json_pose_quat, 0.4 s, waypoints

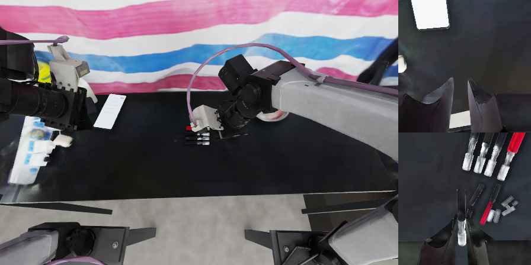R 299 -74 67, -4 41 -91, 96 26 7, 9. L 282 306 156, 46 -10 -88, -23 -97 -1, 18. Camera 57 -2 551, 46 2 -89, 2 -100 -1
{"right": {"position": [0.299, -0.074, 0.067], "rotation": [0.145, -0.588, -0.781, -0.154], "gripper": 0.009}, "left": {"position": [0.282, 0.306, 0.156], "rotation": [0.025, 0.964, -0.113, 0.241], "gripper": 0.018}}

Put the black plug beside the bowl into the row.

{"right": {"position": [0.289, 0.017, 0.047], "rotation": [0.132, -0.701, -0.686, -0.143], "gripper": 0.000}, "left": {"position": [0.280, 0.329, 0.158], "rotation": [0.004, 0.968, -0.052, 0.245]}}
